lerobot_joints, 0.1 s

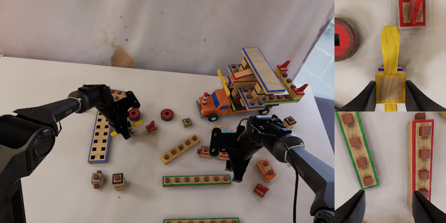R joints 18 100 -64 7 52 -74, 324 -187 100, 11 11 -99, 99 -10 10, 48. L joints -11 121 -84 -16 47 53, 432 175 44, 16 -19 -97, -81 -59 -1, 31. Camera 2 -36 733, 60 8 -79, 13 -99 0
{"right_j1.pos": 18.1, "right_j2.pos": 100.0, "right_j3.pos": -64.0, "right_j4.pos": 7.2, "right_j5.pos": 51.8, "right_j6.pos": -73.7, "right_grip.pos": 49, "left_j1.pos": -10.8, "left_j2.pos": 120.9, "left_j3.pos": -83.7, "left_j4.pos": -15.5, "left_j5.pos": 46.6, "left_j6.pos": 52.7, "left_grip.pos": 31}

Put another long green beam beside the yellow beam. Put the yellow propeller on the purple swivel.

{"right_j1.pos": 10.2, "right_j2.pos": 95.4, "right_j3.pos": -61.4, "right_j4.pos": 11.5, "right_j5.pos": 53.4, "right_j6.pos": -77.5, "right_grip.pos": 50, "left_j1.pos": -10.8, "left_j2.pos": 120.9, "left_j3.pos": -83.7, "left_j4.pos": -15.5, "left_j5.pos": 46.5, "left_j6.pos": 52.8, "left_grip.pos": 0}
